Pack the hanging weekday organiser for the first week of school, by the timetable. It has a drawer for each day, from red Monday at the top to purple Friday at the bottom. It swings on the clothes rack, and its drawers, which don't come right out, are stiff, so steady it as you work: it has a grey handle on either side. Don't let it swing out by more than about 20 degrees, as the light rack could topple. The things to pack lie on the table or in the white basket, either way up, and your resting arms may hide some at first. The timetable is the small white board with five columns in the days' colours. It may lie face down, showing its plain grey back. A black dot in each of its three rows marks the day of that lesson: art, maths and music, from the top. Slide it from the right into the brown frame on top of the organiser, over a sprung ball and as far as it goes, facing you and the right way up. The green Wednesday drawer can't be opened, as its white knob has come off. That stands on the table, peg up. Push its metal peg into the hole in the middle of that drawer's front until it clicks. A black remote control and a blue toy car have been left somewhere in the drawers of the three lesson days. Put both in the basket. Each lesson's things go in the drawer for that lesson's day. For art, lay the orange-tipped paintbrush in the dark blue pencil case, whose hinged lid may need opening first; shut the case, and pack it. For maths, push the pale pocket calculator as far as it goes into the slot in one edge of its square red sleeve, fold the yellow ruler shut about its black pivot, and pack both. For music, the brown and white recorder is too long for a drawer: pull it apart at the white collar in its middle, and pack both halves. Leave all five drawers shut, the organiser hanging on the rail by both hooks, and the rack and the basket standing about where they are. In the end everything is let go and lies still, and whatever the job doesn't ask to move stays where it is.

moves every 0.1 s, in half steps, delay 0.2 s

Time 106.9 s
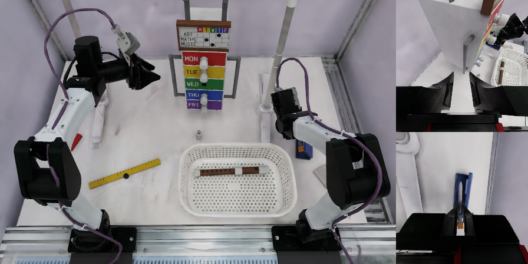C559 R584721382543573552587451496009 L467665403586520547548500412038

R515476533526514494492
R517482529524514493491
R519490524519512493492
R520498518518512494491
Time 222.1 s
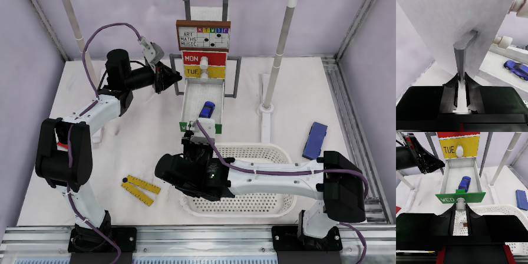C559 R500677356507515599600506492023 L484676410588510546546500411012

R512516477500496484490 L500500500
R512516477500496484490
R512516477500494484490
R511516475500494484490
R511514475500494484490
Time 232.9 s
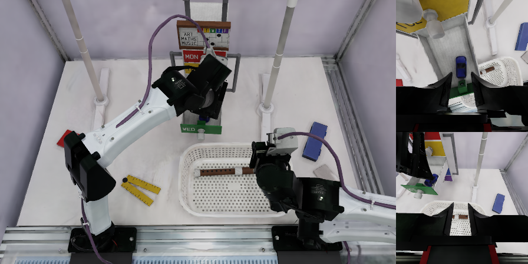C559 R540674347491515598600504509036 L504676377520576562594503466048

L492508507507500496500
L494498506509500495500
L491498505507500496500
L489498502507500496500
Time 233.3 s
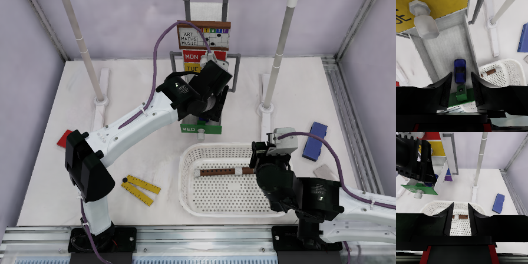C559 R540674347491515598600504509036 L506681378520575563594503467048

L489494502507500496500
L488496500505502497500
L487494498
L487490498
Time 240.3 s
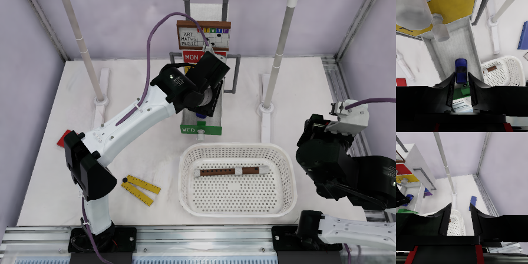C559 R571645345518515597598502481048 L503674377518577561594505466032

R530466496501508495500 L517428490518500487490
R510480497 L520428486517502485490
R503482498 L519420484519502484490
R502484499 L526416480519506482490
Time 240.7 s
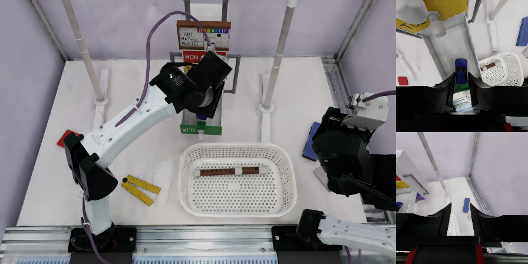C559 R578640344526514595596499474048 L503672373519578559593505463032

R500484500 L529416474521508481490
R500486500 L535416468521512481490
R498490501 L537412464520514479490
R497496502 L536406463521514476490
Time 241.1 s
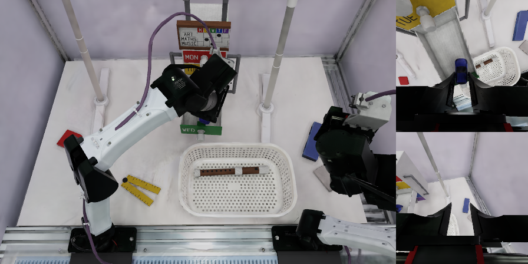C559 R579639344526514596596499474048 L506670368521579557591506459032

R497500502 L533402462521516476490
R496500500 L533418462521516476490
R496500500 L532428460518516475490
L533436462518518475490
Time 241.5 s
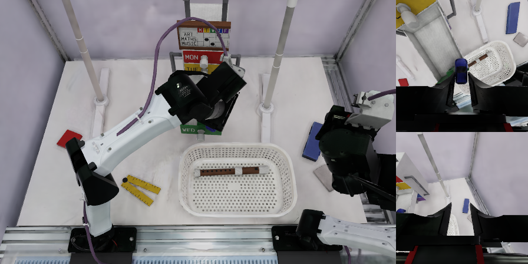C559 R579638344526513596597499474048 L511668361526579556587505451032

L535446465516518476490
L542456468516518476490
L547462473515520475490
L548472472515520475490
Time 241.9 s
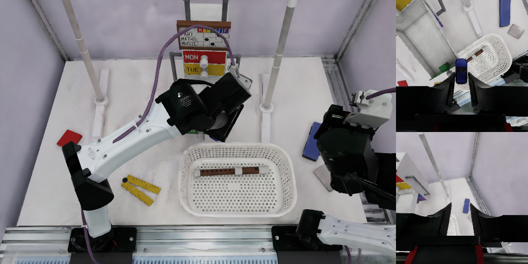C559 R578638344526513596597499474048 L514668353530579553583505445032

L548474472515522475490
L550482471514524473490
L553490471514526473490
L554502473514528473490
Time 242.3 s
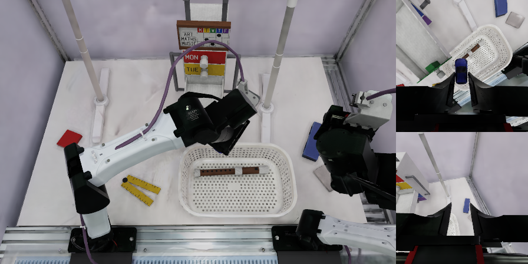C559 R578638344525514596597499474048 L517674347533581548578506437032

L557508478513528471490
L556498485515524470490
L557500487514526469490
L558500489515526466490
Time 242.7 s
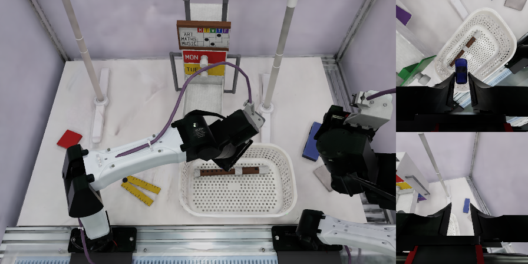C559 R578638344525514596597499474048 L519686341536583542570506428032

L554486494515524466490
L553492495513524467490
L558494496513526467490
L553488499514524469490
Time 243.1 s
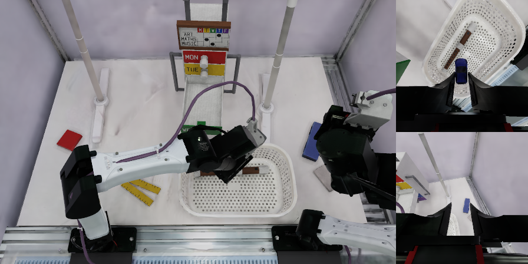C559 R578638344525514596597499474048 L521698337540584536562505422032

L551498496512524470490
L557504494512526470490
L555500495512524470490
L557510494513526471490
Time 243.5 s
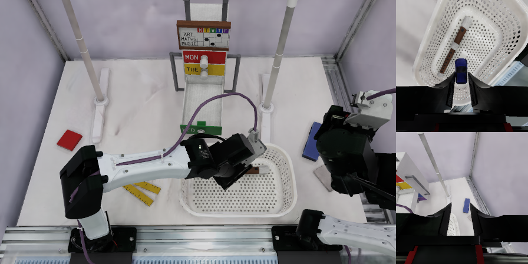C559 R578638344525514596597499474048 L522706335544585531555503416032

L563518493512526470490
L562512498513522471490
L561520497512522472490
L564514499512522470490
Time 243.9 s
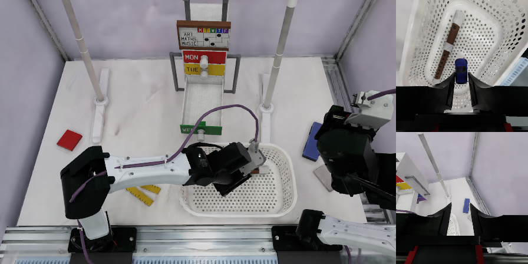C559 R578638344526513596597500474048 L523715332548584526547501412032

L562500503512518470490
L559496505513514471490
L558490508513512471490
L554490510513508471490
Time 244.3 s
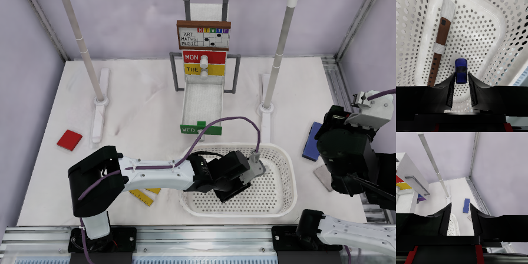C559 R578638344526513596597500474048 L525723330550583522540500408032

L547494509513506474490
L546490510511506475490
L546480510511506475490
L547474512511506475490
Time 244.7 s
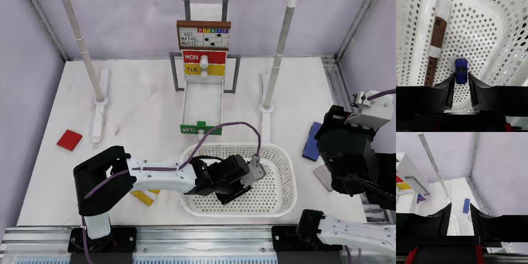C559 R578638344526513596597500474048 L526728330552582522538500408032

L544478511512504477490
L539482512511504480490
L537488511511504480490
L533490508510504482490
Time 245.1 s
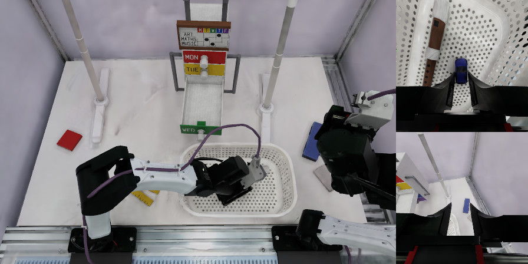C559 R578638344526513596597500474048 L527729330554581522538499407032

L530490508509504483490
L526488505508504486490
L524490505508504486490
L524490505509504488490
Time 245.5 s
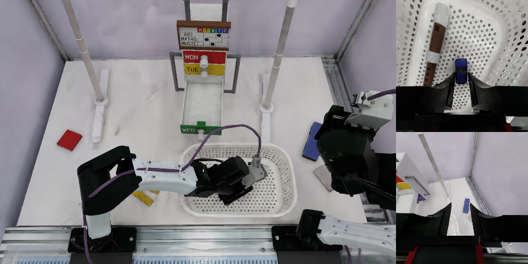C559 R578638344526513596597500474048 L529730331557579522538499407032

L524490505509504488490
L521490504507502489490
L518490503506502490490
L516490504505502492490
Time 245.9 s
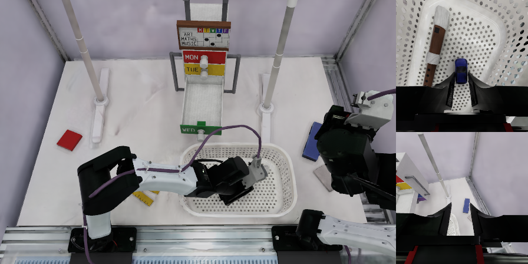C559 R578638344526513596597500474048 L530730331558578523537500407032

L512490505503502494490
L509490504
L506492503
L505492504
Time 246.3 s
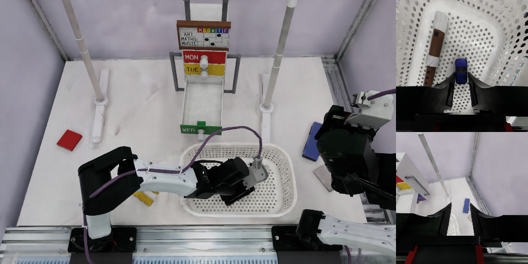C559 R578638344526513596597500474048 L531729331560576523536500407032

L504492502
L504492502
L504492502
L504492502
L504492502
L504492502
L504492502
L504494502
L504494502
L504494502
L504494502501500497514
L504494502501500497514
L503494501502500499513
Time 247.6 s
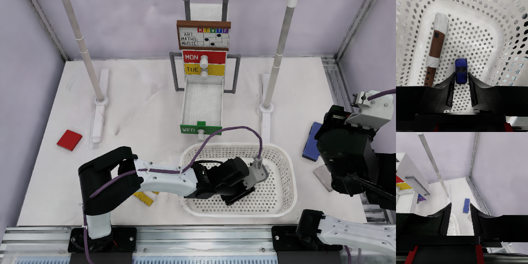C559 R578638344526513596597500474048 L531729331561576524536500407032

L501496502
hold
hold
hold
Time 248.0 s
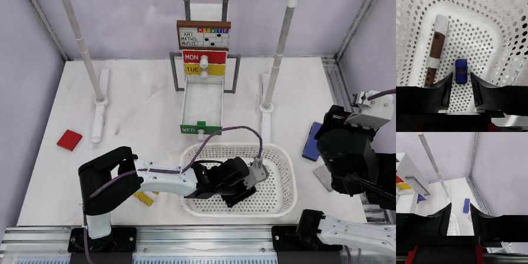C559 R578638344526513596597500474048 L532729331561575524536500407044

L500480500499500498500
L500462500
L497450499
L500438500
L502436503
L501444506500500500500
L500454507499502505500
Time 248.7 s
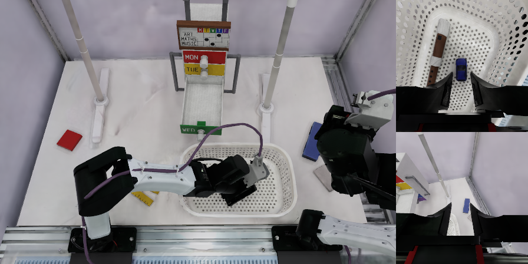C559 R578638344526513596597500474048 L532724331562575524536500407044

L501460509498504508500
L500464512499506510500
L498470513497506511500
L496486514495508515500
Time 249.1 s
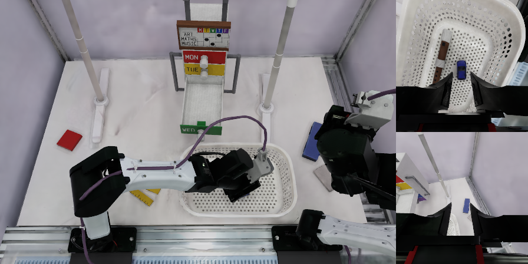C559 R578638344526513596597500474048 L533718332562575524535501406044

L499500514494508517500
L502514515493510520500
L500526516493510523500
L496530514492510526500
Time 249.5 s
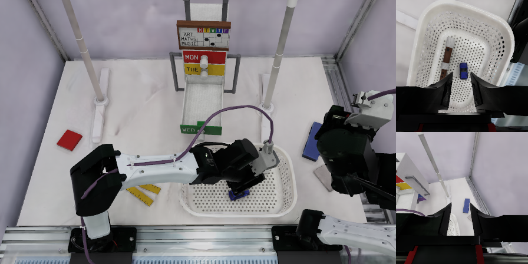C559 R578638344526513596597500474048 L536711335561576522532502405044

L497524515493510523500
L499520514492510521500
L498520513492510521500
L496522514492510521500
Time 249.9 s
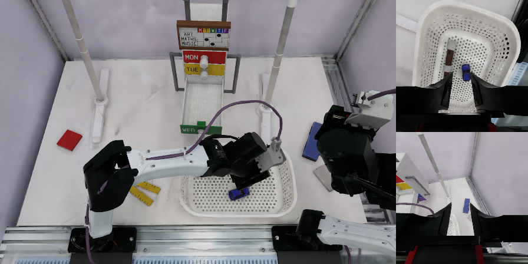C559 R578638344526513596597500474048 L538712337557580519528503404044

L494522513492510521500
L493524511492508521500
L493522511492508521500
L493522511492508521500
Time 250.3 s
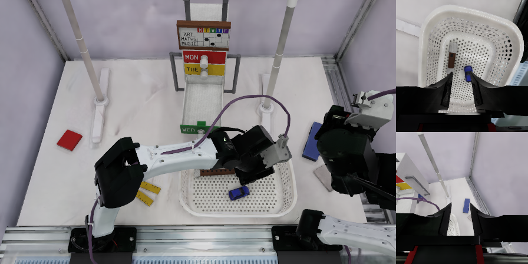C559 R578638344526513596597500474048 L540712340553584516524503403044

L493522511490510522500
L491524512490510522494
L491526512491510524494
L487526510489510525500
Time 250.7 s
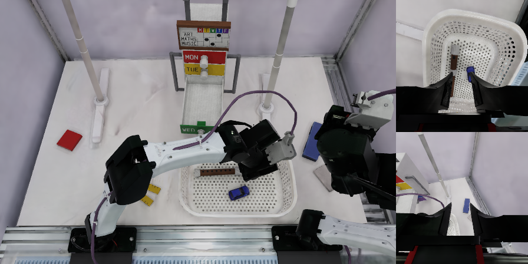C559 R578638344526513596597500474048 L542712343548586513520504402044

L487526510489510525500
L484530509488510523500
L482532508490510522500
L480538505490508522500
